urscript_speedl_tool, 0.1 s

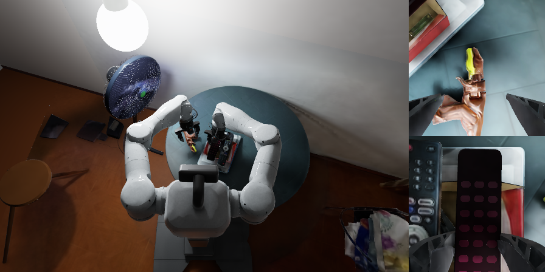R 90 1242 620, -8 96 -26, -94 1 33, 47. L -65 1234 662, 11 97 -24, -91 0 -42, 74. Camera 1305, 2 88 48, 100 -2 0

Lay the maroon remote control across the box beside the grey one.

speedl(in_tool([-0.003, -0.003, 0.000, 0.00, 0.00, 0.00]), a=5) # right
rq_move(232) # right
speedl(in_tool([0.000, 0.000, 0.000, 0.00, 0.00, 0.00]), a=5) # left
rq_move(11) # left
